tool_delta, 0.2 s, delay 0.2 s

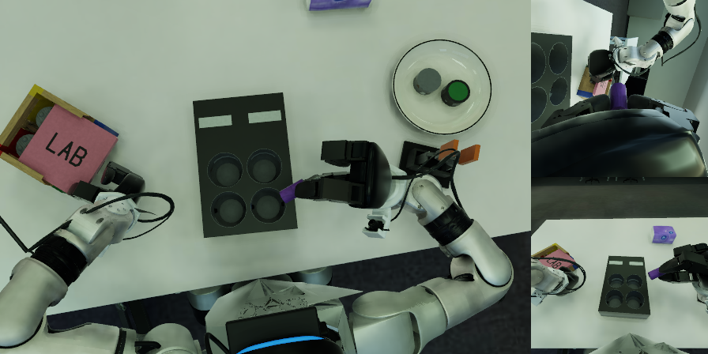R 49 572 57, -97 21 -14, -19 -97 -17, 17, tips -28 74 127, -27 99 122, -56 44 53. L -317 706 69, -95 15 29, 16 99 -1, 10, tips 21 74 120, 26 94 121, 53 41 49. Camera 780, 0 99 12, 100 0 0

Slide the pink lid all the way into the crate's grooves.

R500500500500500500487t500500500i500501500 L504497512500501500490t500500500i500500500m500500500
